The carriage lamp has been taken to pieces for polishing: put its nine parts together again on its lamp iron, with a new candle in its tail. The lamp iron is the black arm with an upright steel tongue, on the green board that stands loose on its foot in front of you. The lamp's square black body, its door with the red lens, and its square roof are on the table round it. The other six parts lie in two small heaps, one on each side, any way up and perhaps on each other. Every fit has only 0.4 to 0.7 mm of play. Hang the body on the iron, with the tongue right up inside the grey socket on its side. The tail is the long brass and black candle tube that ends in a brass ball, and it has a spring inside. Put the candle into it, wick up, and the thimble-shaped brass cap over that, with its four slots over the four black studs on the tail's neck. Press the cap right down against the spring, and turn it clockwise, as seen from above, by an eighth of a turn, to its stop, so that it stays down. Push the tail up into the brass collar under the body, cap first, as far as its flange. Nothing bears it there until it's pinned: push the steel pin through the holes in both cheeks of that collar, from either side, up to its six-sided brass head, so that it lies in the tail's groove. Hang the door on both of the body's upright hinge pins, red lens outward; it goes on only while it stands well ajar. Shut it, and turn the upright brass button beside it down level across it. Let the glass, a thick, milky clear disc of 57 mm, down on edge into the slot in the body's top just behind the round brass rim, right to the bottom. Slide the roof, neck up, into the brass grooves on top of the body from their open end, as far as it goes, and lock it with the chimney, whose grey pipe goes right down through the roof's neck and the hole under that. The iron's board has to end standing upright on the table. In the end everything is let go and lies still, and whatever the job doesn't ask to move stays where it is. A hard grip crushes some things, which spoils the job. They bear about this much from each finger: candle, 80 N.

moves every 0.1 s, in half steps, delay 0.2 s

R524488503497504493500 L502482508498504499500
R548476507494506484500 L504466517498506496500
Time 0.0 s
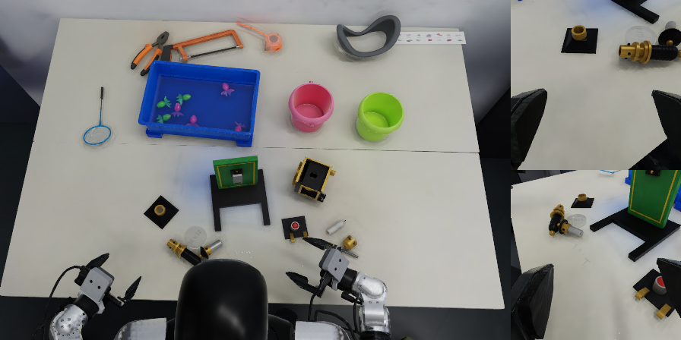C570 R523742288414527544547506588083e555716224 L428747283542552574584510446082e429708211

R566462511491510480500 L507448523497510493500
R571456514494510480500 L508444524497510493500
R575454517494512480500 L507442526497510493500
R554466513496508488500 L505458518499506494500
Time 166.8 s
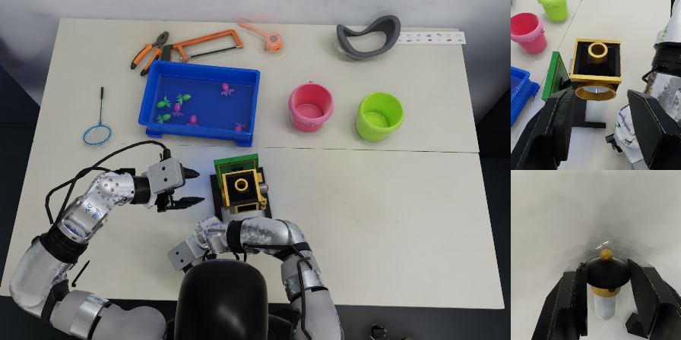C570 R470767294485598489443500582036e511695288 L475695312579557523525504403041e413677266

R502478501
R502458501
R501426477498504506490
R496410450493506515490
R501396427491508522490
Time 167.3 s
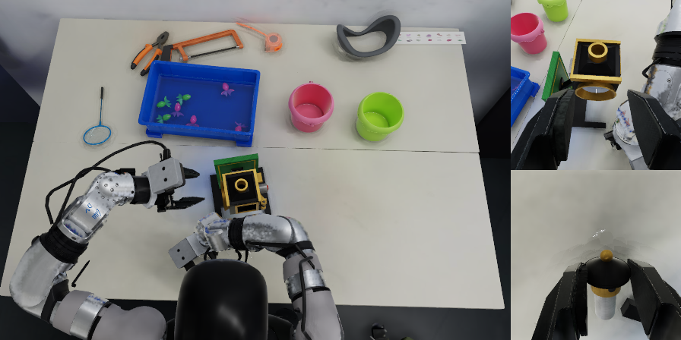C570 R471763295485599492443499582036e513691289 L475695312579557523525504403041e413677266

R500388417489508529490
R505386432488510535490e581480504
R508390450487510539490e588490496
R508398479488512545490
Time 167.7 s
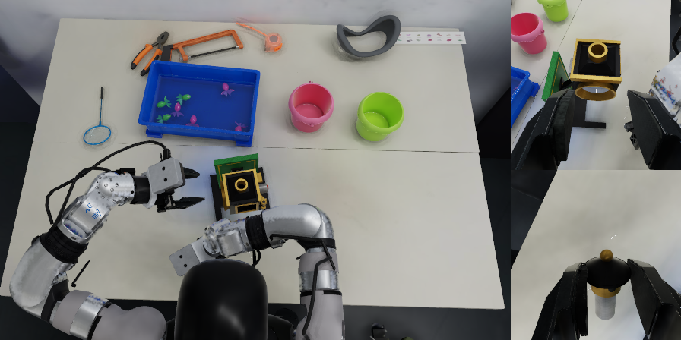C570 R473745286472596489450495586036e524683292 L475695312579557523525504403041e413677266

R507404493490510546490
R506412502490510546490
R504414505490510546490
R506414509489510547490
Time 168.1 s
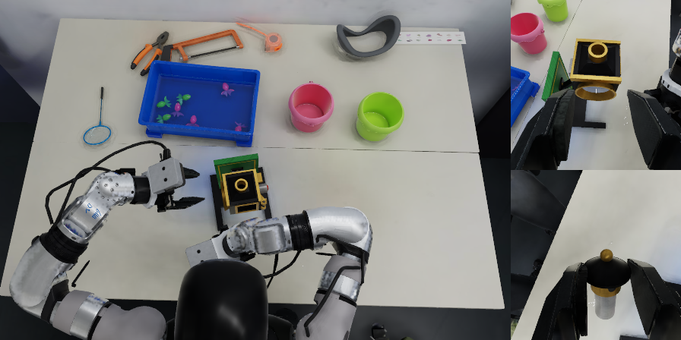C570 R477730285450586489462490592036e541681289 L475695312579557523525504403041e413677266

R507414511489510547490
R508414514492510547490
R508410514492510547490
R509410515492512547490
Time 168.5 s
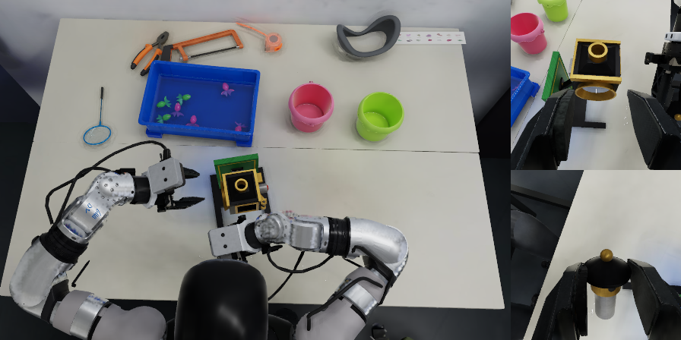C570 R481717289429570490475488596036e555681281 L475695312579557523525504403041e413677266

R510410518492512547490
R510408521492512547490
R514408523493514548490
R517412530491514548490e519512470
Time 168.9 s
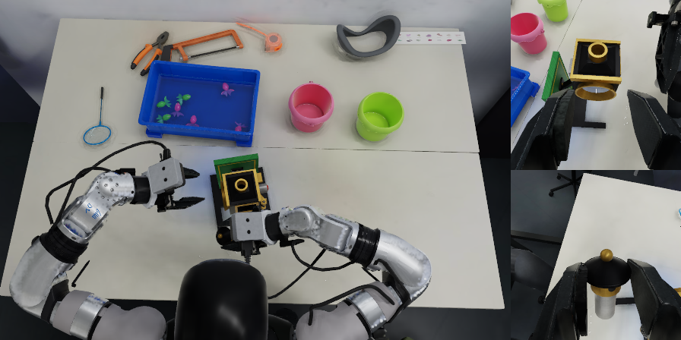C570 R484705292413550494487489598036e563681272 L475695312579557523525504403041e413677266

R517416537492514550490e514516478
R517430556494514546490
R517444570497514543490
R515462562496512533490
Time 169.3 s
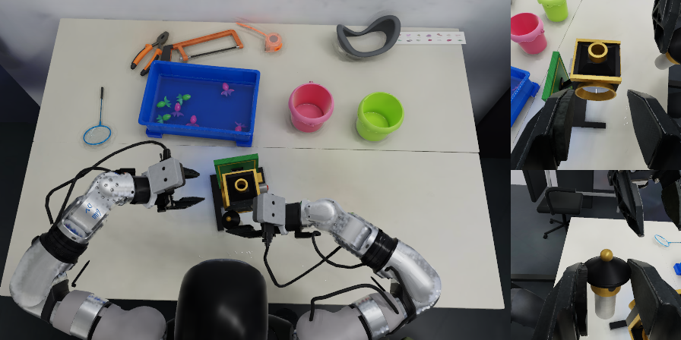C570 R487693298403526501499494600036e566683267 L475695312579557523525504403041e413677266

R514476556497510524490
R511486550498506518490
R509494549499504516490
R509498541501504513490
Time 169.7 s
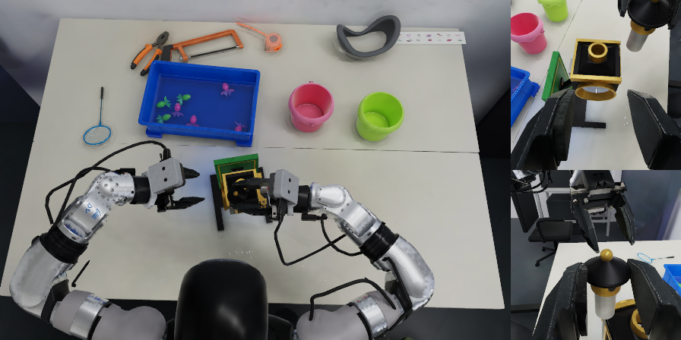C570 R490689308401509507507497600036e565687269 L475695312579557523525504403041e413677266

R507496533502504511490
R506492520502504508490
R505494515501502506490
R504498509501500506490
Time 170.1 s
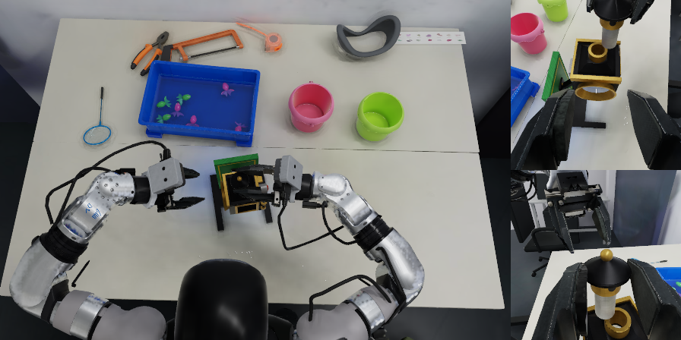C570 R491690315400504509509499600036e563690272 L475695312579557523525504403041e413677266

R502502511503500507490
R501500510503500507490
R501500510503502507490
R501496506503500507490
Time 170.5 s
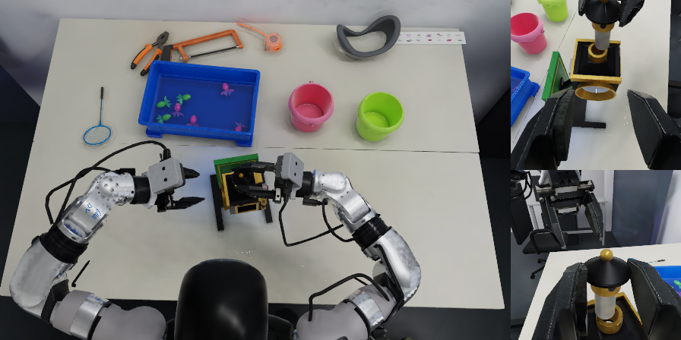C570 R491692317401502510510500600036e562691273 L475695312579557523525504403041e413677266

R501494503
R500488500
R500488500
R500488500
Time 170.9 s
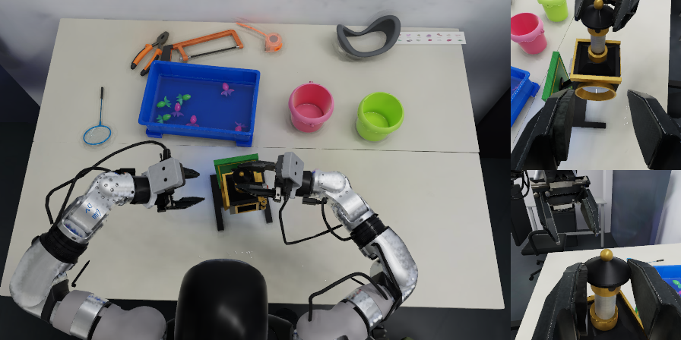C570 R491694318401501510510500599036e561693273 L475695312579557523525504403041e413677266

R500486500
R500488500
R500490500
R500492500
R500494500
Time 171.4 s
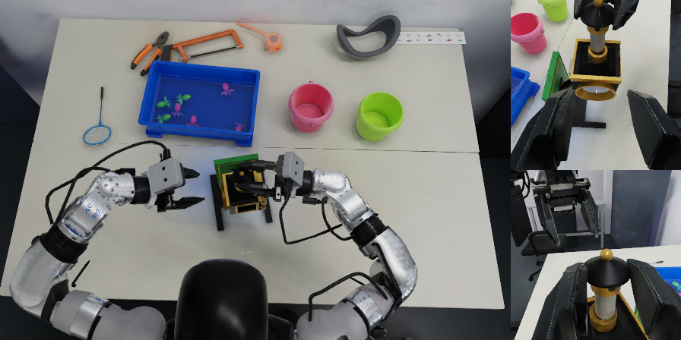C570 R492693318401500510510499599036e561693273 L475695312579557523525504403041e413677266

hold
hold
hold
hold
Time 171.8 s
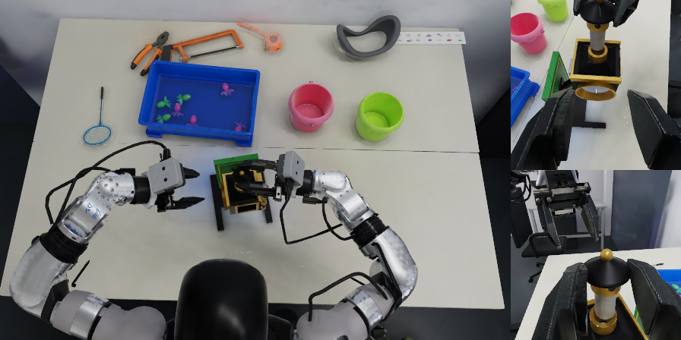C570 R492692318401499510510499599036e561693273 L475695312579557523525504403041e413677266

R498504499501500498490
R498506496502500497490
R498506496
R498506496
R498506499
R501506498
R501510498
R499512497
R500514500
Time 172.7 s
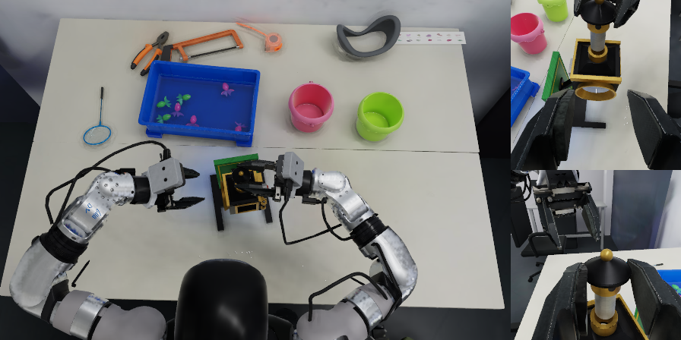C570 R491693318400500510510498599036e561693273 L475695312579557523525504403041e413677266

R498514499
R500514500
R500514500
R500512500
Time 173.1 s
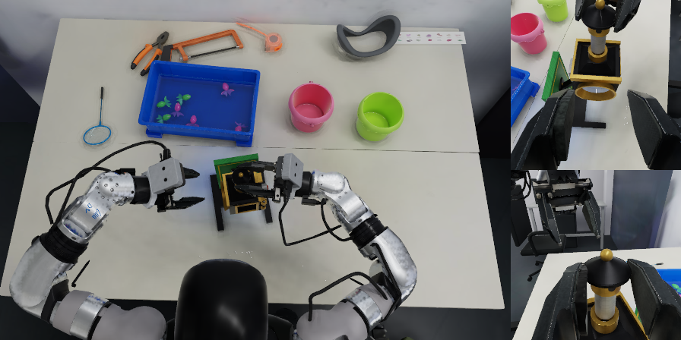C570 R491694318400500510510498599036e561693273 L475695312579557523525504403041e413677266

R500510500
R500508500
R500506500
R500506500
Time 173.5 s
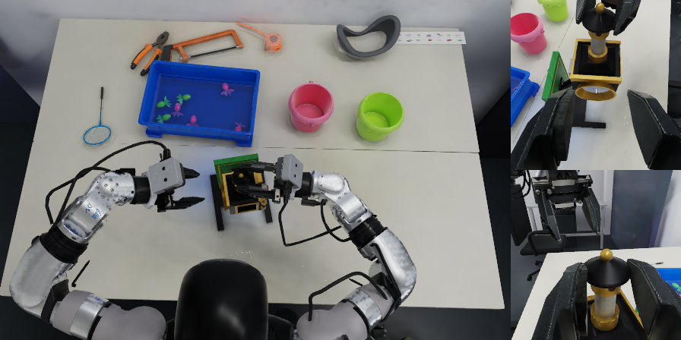C570 R491695318400500510510498599036e561694273 L475695312579557523525504403041e413677266

R500506500
R500506500
R500504500
hold
hold
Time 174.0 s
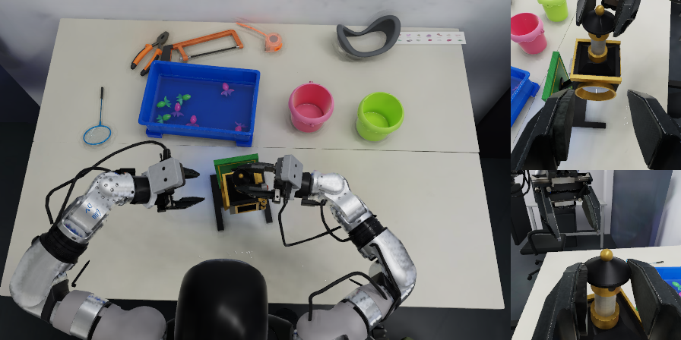C570 R491695318400500510510498599036e561694273 L475695312579557523525504403041e413677266

hold
R500512500
R500520500
R501518503
R502514501
R500514500
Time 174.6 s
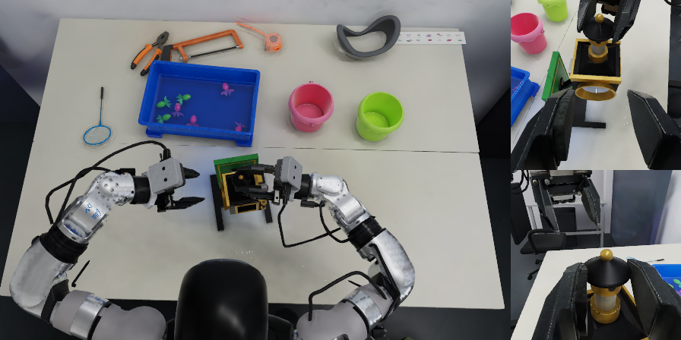C570 R491698318401501510510498599036e561695273 L475695312579557523525504403041e413677266

R500516500
R499512502
R500512500
R500514500
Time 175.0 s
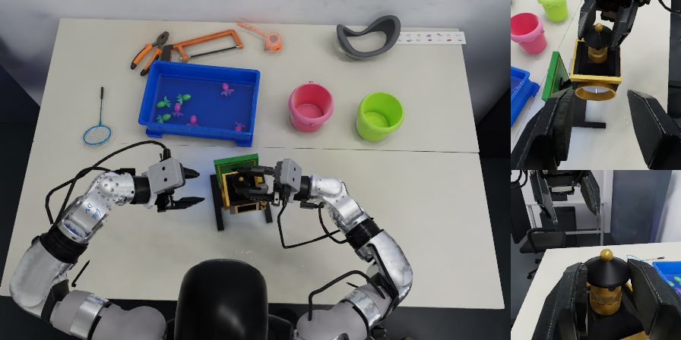C570 R491700318401501510510498599036e560697273 L475695312579557523525504403041e413677266

R500510500
hold
hold
hold
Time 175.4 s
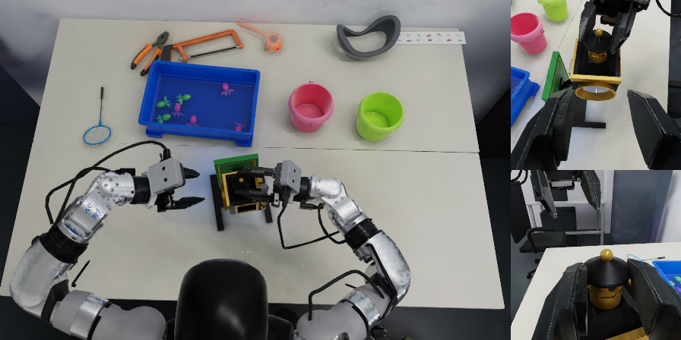C570 R491702318400500510510498599036e560698273 L475695312579557523525504403041e413677266

R500502500498500499517
R500500500500500500517
R500500500500500500514
hold
R517498499
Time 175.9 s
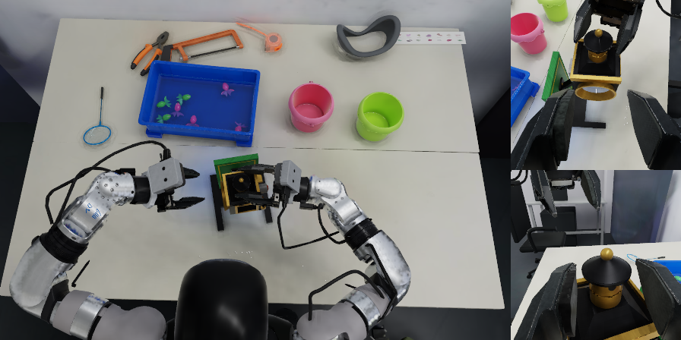C570 R491702318400500510510498599050e560698273 L475695312579557523525504403041e413677266

R530498498
R534496498
R524492499
R520492498
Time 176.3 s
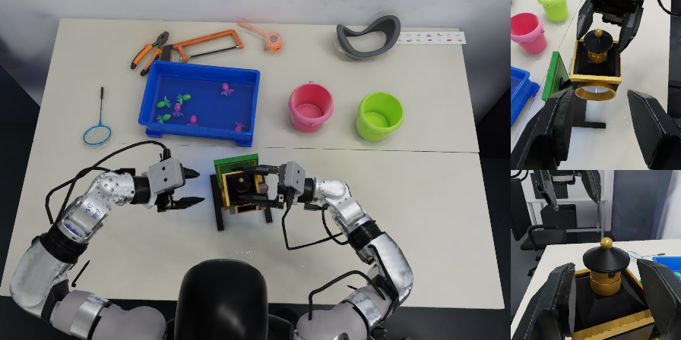C570 R494703318400501510510498600051e561697272 L475695312579557523525504403041e413677266

R520492498
R521492501
R521494501
R521494501
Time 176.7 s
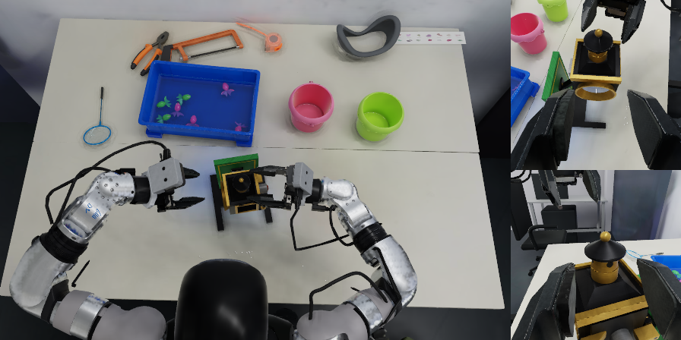C570 R497703317400501509509498600051e562697270 L475695312579557523525504403041e413677266

R522494499
R516492501
R509494501
R505494503
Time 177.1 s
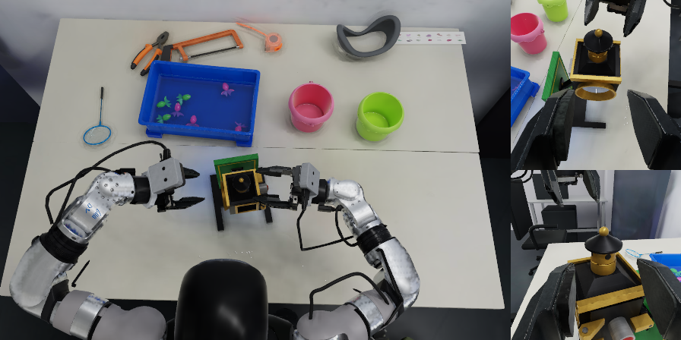C570 R500703317400501509509498600051e563696269 L475695312579557523525504403041e413677266

R503494502
R503494502
R503494499
R503496499
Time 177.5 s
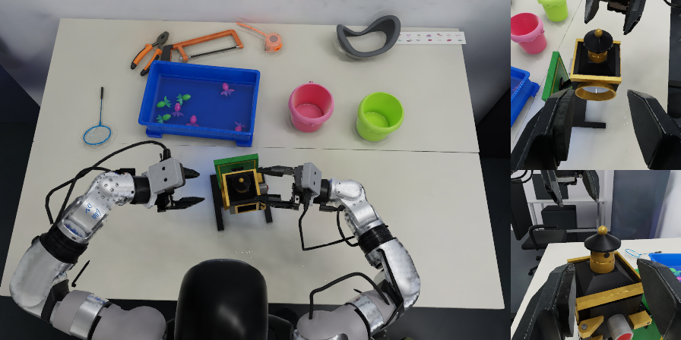C570 R501703317400501510510498600051e563696269 L475695312579557523525504403041e413677266

hold
hold
hold
hold
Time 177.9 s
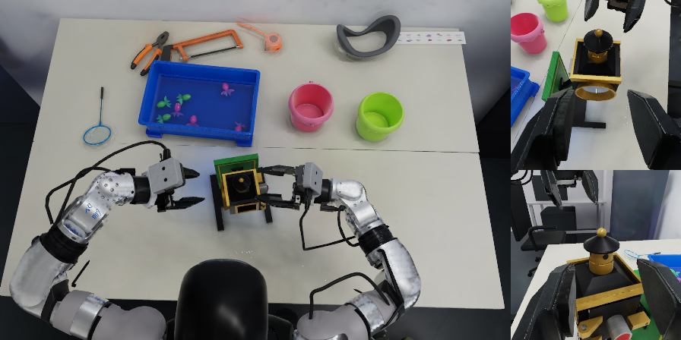C570 R501702317401500510510498599051e563696269 L475695312579557523525504403041e413677266

hold
hold
hold
hold
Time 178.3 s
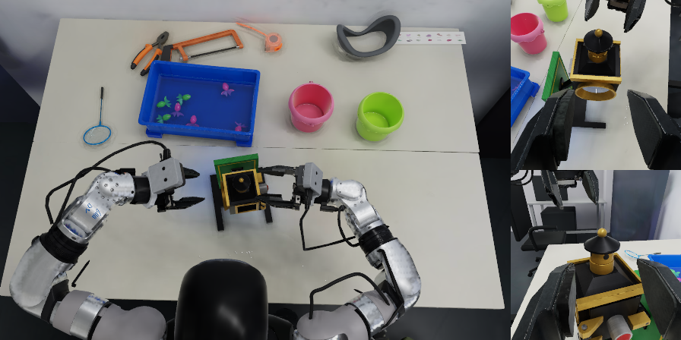C570 R501702317400500510510498599051e563696269 L475695312579557523525504403041e413677266

hold
hold
hold
hold
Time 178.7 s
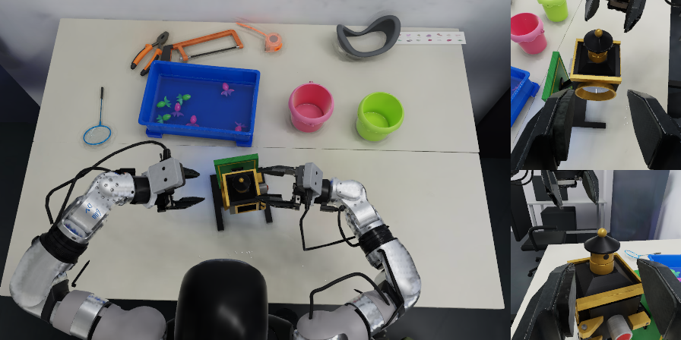C570 R501702317400500510510498599051e563696269 L475695312579557523525504403041e413677266

hold
hold
hold
hold
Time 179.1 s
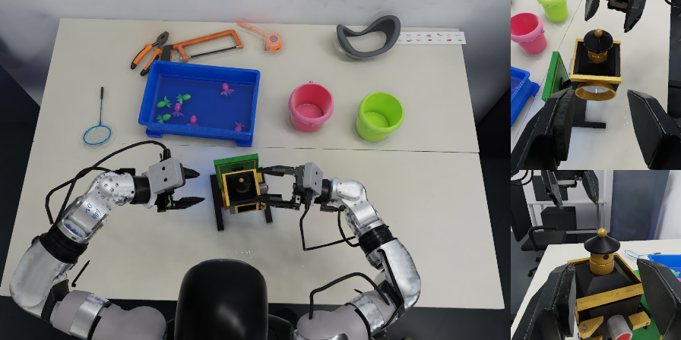C570 R501702317400500510510498599051e563696269 L475695312579557523525504403041e413677266

done
